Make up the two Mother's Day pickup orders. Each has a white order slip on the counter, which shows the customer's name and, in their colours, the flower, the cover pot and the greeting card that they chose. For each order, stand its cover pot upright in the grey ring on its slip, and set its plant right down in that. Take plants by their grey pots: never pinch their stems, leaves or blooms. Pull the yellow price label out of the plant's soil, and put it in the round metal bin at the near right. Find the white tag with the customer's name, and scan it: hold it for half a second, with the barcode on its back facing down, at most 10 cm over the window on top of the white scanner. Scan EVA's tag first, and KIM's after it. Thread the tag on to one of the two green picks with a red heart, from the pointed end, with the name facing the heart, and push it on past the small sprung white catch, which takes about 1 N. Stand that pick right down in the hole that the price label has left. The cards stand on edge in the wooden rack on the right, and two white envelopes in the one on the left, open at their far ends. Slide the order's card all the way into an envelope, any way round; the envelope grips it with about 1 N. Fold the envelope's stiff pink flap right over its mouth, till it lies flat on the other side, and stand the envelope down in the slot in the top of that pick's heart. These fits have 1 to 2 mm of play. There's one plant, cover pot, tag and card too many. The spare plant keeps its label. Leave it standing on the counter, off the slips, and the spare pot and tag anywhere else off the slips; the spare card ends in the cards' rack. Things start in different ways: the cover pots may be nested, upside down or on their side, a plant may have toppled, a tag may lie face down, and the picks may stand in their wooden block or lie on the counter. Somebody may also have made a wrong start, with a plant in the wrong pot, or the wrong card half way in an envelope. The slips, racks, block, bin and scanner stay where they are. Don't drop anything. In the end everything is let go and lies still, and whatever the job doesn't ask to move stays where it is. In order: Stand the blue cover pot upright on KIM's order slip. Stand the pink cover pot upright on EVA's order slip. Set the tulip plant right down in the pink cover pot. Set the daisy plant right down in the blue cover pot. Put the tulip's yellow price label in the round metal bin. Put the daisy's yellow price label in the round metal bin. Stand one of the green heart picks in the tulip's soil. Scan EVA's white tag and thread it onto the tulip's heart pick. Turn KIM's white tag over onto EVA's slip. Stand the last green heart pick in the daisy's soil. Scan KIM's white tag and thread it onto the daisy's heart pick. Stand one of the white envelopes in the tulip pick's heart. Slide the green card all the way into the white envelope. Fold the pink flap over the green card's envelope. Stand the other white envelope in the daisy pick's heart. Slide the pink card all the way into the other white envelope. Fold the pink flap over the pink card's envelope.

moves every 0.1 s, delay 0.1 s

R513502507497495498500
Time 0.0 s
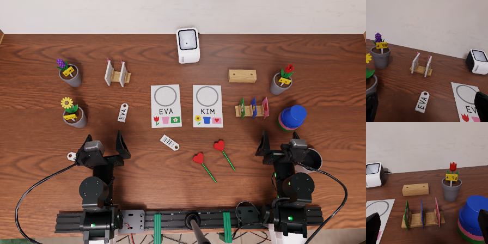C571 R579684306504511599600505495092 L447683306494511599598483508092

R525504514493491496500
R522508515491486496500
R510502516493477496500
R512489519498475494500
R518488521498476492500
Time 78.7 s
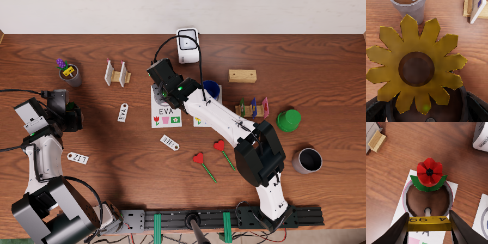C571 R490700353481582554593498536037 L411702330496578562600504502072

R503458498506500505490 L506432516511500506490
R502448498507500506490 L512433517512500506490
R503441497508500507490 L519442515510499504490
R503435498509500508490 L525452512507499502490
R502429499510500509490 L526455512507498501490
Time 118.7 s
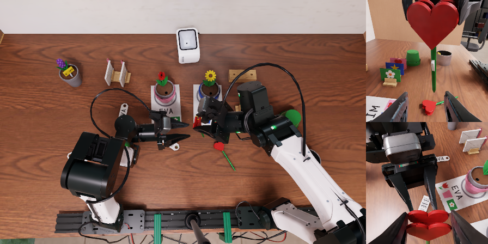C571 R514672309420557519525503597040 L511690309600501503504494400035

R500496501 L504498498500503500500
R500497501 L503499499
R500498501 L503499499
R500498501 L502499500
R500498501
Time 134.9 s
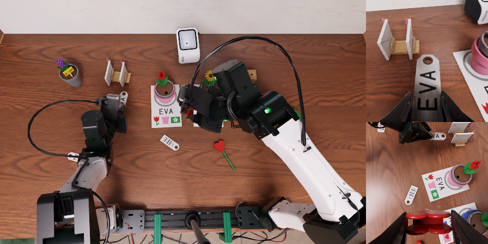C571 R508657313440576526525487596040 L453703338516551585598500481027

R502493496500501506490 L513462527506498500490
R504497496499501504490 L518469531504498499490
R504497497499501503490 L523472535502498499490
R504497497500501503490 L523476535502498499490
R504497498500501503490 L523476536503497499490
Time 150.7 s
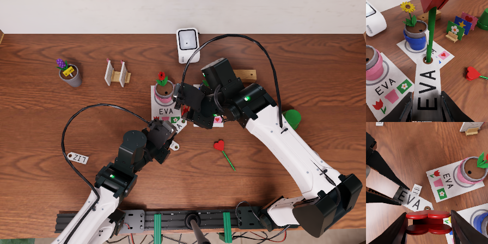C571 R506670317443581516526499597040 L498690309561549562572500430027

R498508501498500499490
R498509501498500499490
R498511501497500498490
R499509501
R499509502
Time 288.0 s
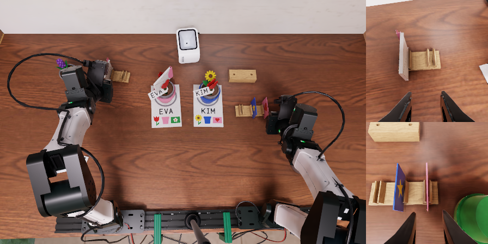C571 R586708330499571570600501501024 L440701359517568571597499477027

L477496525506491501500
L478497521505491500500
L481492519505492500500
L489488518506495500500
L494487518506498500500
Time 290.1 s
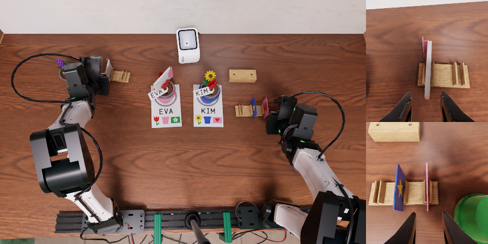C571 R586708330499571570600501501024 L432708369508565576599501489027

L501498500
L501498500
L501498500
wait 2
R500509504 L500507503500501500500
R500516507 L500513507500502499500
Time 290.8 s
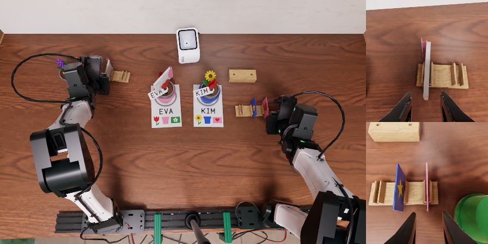C571 R586708330499571570600501501024 L433708370508564576599500489027

R500524507 L501520508
R499529501496500500500 L500525507497502499500
R498527499496501500500 L500521506
R498526496496501500500 L499515507
R499529493494501501500 L499513507
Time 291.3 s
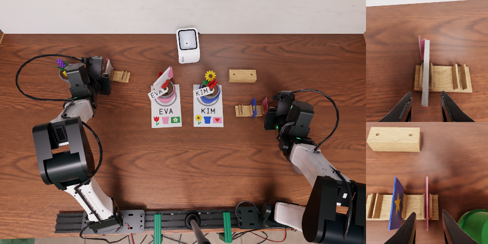C571 R586709336499567575600499502024 L433713372511564576599499487027

R500529492494501501500 L500514506499501500500
R500528492494501501500 L500515504
R499528492494501501500 L501515504
R499526491494501501500 L500513504
R499523489494501501500 L500510503
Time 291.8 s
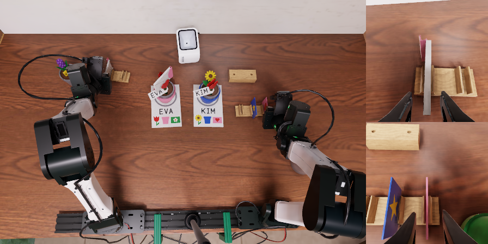C571 R586713338499567574600499502024 L433715374511563576599499487027

R499520489494501501500 L500508502
R499519489495501501500 L501507501
R499519489495501501500 L500508501
R499519489495501501500 L500508501
R499516491495501501500 L500507501
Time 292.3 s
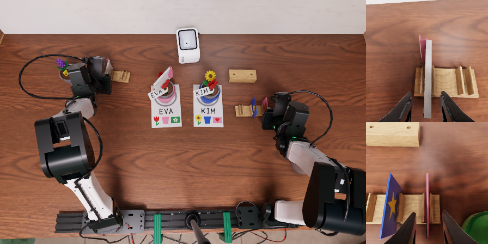C571 R586715337499568573600499502024 L433716374511564576599499487027

R500508495 L501504501
R500503498
R500502499
hold
hold
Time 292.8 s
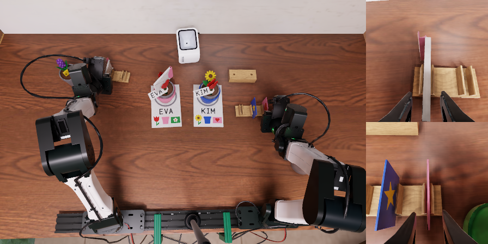C571 R586718335499570571600499501024 L433717375511564576599499486027

hold
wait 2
R500500499500500500476 L499500500500501500472
R500500500500500500476 L499500500500501500472
R500500500500500500494 L500500499500501500493
L499500499500500500495
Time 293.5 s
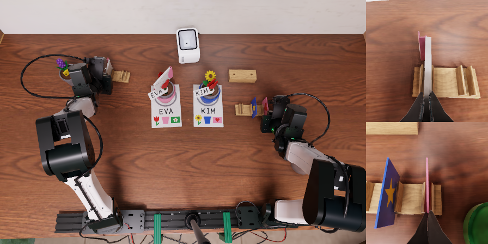C571 R586718335500570571600500501002 L433718375512564576599499486006

L499500499500500500495
L499500499500500500495
R501481506505499499499 L499485499503500500495
R502463512510499497499 L499469500505500501495
R502453510512499497499 L497457498506500501495
R502447508513499496499 L495445496507500501495
R501447504511495497499 L503451485506507501495
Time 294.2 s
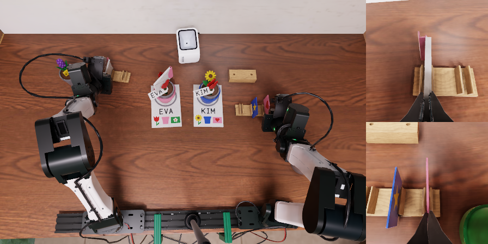C571 R586713335500567574600499501002 L434714374512564576599499485006

R501446502510491497499 L509464473503514501495
R495450505509486497499 L516478463501519501495
R491454508509482496499 L522488457500521501495
R489463509508482497499 L522490462501518501495
R486468507508481497499 L522489463502517501495
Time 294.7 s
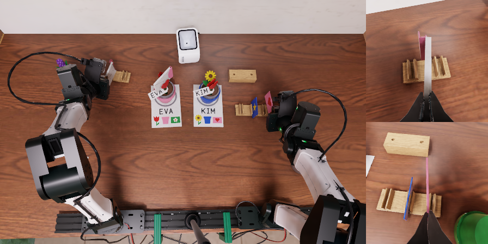C571 R584702333492565575599497513002 L438706364525564572595499468006

R482468507508480497499 L522489461503517501495
R480468506507480497499 L522491458502517501495
R480471506507480498499 L523491457502517501495
R479475506506481498499 L524491457503517501495
R478480505505481499499 L524491456503517500495
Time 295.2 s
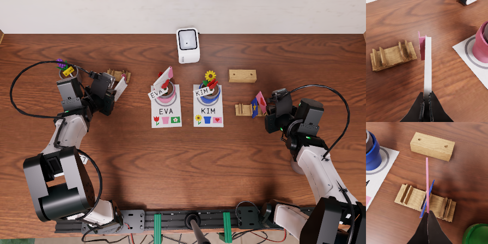C571 R578700332477566571594497533002 L447705349540565565586498449006

R483481506505485499499 L517492468503513500495
R481482506505484499499 L518493469503513500495
R479482505505483499499 L521494465502514500495
R476481505505482499499 L525495458502516500495
R481481506506485500499 L520493469503513500495
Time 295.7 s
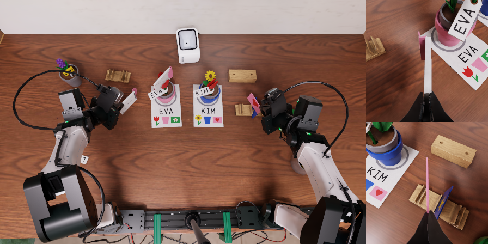C571 R571698331466567566587496549002 L455704336551566556575498434006

R478482505506484500499 L520491469504515500495
R474483503505482500499 L522490464504517500495
R473483503504482500499 L522490464504517500495
R471482504505480500499 L524488464506519501495
R469482503505478500499 L526489461505521501495
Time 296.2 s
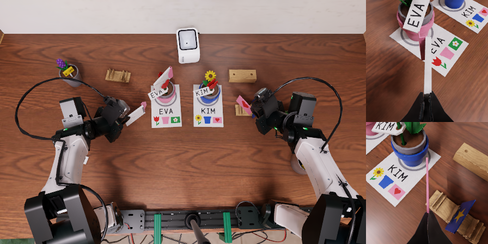C571 R563698330455568558577496564002 L461701323560566546562498422006

R473483503506481500499 L522491467505518500495
R472482503506480500499 L522495467505519500495
R469483502506478501499 L524499462502521499495
R474483504506482501499 L521500468502518499495
R471484503506480501499 L513498482505512499495
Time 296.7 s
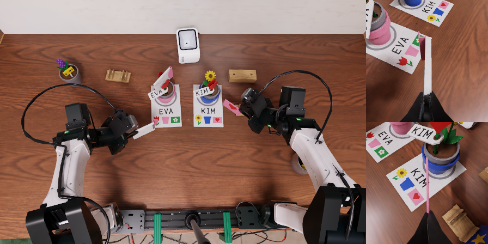C571 R553697329444569545560496580002 L469699310569566530543497410006

R468485501505478501499 L508497490504506499495
R463486501505475501499 L507498491502503498495
R462486500506474502499 L507498491
R462485501506473502499 L506498491
R463486500506473503499 L506498491
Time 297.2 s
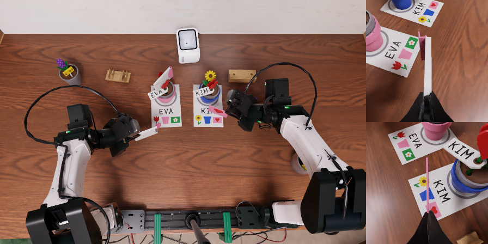C571 R540698327435571527536498593002 L470699309570566528537501407006

R464486501507473503499 L505498494
R465487501507473503499 L503499496
R466487501507473504499 L502500497
R467488502507474504499
R468489501507474504499
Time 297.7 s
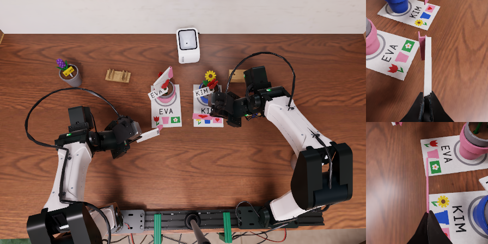C571 R528698324431572503504500600002 L471699307571564528536501407006

R469489501506474504499
R471493498504474504499
R472498495503474504499
R471497495504481504499
R472493497505488505499
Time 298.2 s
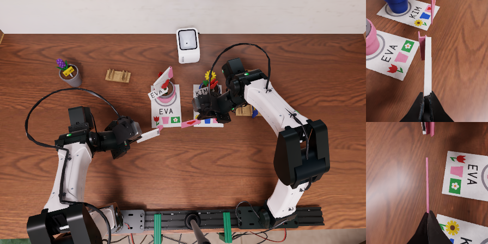C571 R517701321435573479473503596002 L471699307571564528535501407006

R475488499504494505499
R479488501502497505499
R482489503502499504499
R483490504501500504499
R484490503500501504499
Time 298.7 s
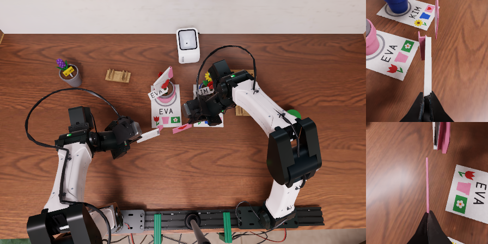C571 R510701318436573475464501593002 L471699307571564528535501406006

R485490504500501504499
R485490503500501504499
R485490503500501504499
R488490504500501504499
R491490504500501504499
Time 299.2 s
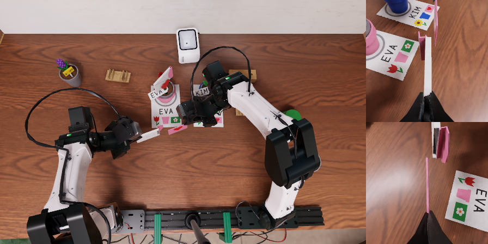C571 R507701317436573474464501593002 L471699307571564528535501406006

R493490505500500504499
R493490505501500504499
R493490505501500504499
R494490505501500504499
R494491504500500504499
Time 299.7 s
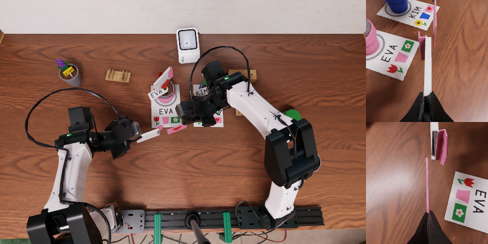C571 R506700317436572475465501594002 L471699307571564528535501406006

R496494502
R498498500
hold
hold
hold
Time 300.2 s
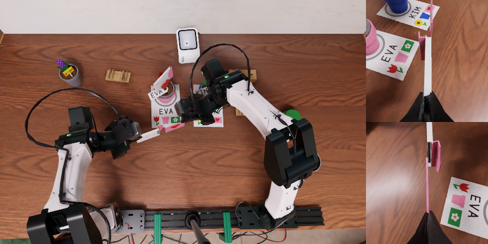C571 R505698318433570475465500594002 L471699307571564528535501406006

hold
L503500501
L506500501
L508500501
L507500503
L507499504
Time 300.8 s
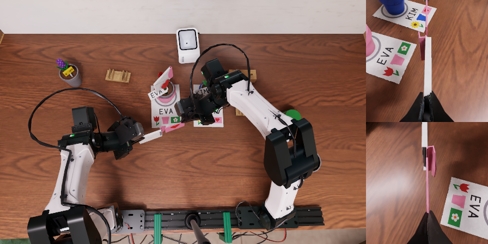C571 R505698318433570475465500594002 L474699306572564526535500406007

L506500504
L502501503
L499502503
L498501503
L498501504
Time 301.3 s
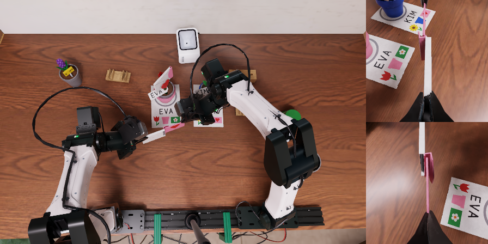C571 R505698318433570475465500594002 L476698306573564526535498406007

L498501504
L498501504
L498501502
L499501502
hold
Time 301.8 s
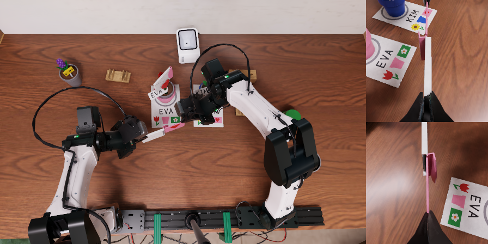C571 R505698318433570475465500594002 L476698307572564527536500407007

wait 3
L499499501
L499498501
L499498501
L499498501
L499498501
L499497501
L499498501
L499498501
L499497502
